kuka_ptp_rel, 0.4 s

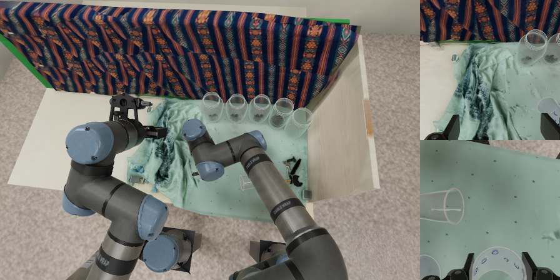R joints 118 -83 111 -106 -98 191, 346 70 136, -12 -23 -97, -30 94 -18, 55. L joints 72 -127 111 -101 -81 -17, 371 283 433, 47 1 -88, 1 -100 0, 88. Camera 112 12 1097, 34 10 -93, 12 -99 -6

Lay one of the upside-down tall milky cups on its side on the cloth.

R: PTP_REL {A1 2.96, A2 -4.10, A3 9.94, A4 -15.42, A5 -2.68, A6 4.07}
R: GRIP(55.1)
L: GRIP(87.6)
